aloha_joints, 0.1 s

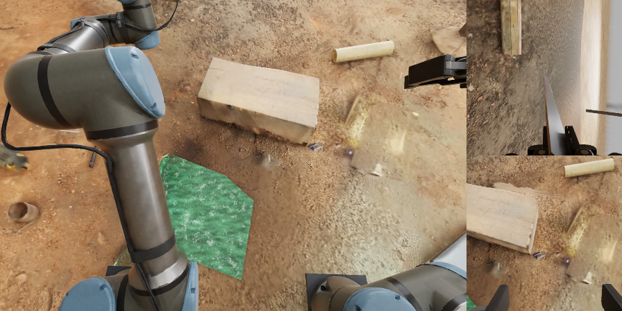R joints -72 -55 -110 -79 83 14, 378 -329 500, 48 1 -88, 3 -100 0, 88. L joints -79 -140 -65 -2 71 -81, 978 241 334, 90 -14 -40, 40 -7 91, 16. Camera 82 -8 834, 42 3 -91, 3 -100 -2
[-1.380, -2.441, -1.126, -0.033, 1.239, -1.415, 0.18, -1.257, -0.952, -1.921, -1.371, 1.449, 0.249, 1.00]

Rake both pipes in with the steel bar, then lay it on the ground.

[-1.199, -2.450, -1.072, -0.096, 1.098, -1.335, 0.00, -1.257, -0.952, -1.921, -1.371, 1.449, 0.249, 1.00]
